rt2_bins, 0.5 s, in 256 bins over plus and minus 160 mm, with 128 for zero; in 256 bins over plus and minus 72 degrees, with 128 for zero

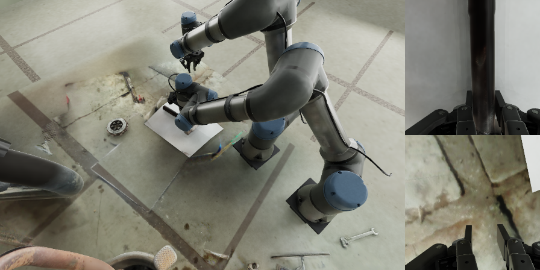R -60 -772 127, -1 1 -100, 98 -18 -1, 30. L 154 -527 38, 1 0 -100, -97 -24 -1, 25. Camera 472 21 941, -32 -41 -86, -79 61 0

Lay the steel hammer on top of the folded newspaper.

0 128 128 128 128 128 128 167 128 128 129 128 128 128 95
